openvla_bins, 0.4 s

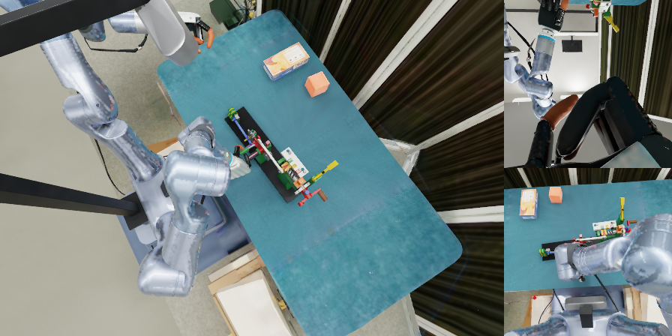R -32 -60 905, 50 -68 54, 41 73 55, 15, tips -34 96 110, -57 110 137, -43 77 79, -57 76 66, -73 78 56. L -145 -359 755, 59 79 -16, 81 -57 13, 24, tips 13 95 118, 35 122 141, 30 83 80, 44 81 69, 59 84 56. Camera 1051, 0 -24 -97

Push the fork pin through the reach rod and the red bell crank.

122 127 138 128 128 128 0 128 128 128 128 128 128 128 128 128 128 128 128 128 128 128 128 128 128 128 128 128 70 128 128 128 128 128 128 128 128 128 128 128 128 128 128 128
